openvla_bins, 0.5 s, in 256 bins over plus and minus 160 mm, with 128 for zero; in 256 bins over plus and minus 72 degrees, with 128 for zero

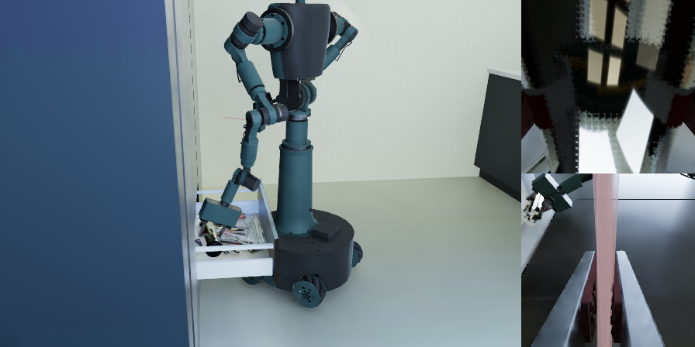R -42 -257 2234, -33 32 -89, 1 -94 -35, 5. L -202 247 1826, -42 88 24, 85 29 43, 71. Base. Camera 943, 0 -94 -34

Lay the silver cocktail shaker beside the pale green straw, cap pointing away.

128 128 128 128 128 128 8 190 111 102 159 73 90 91 128 128 128
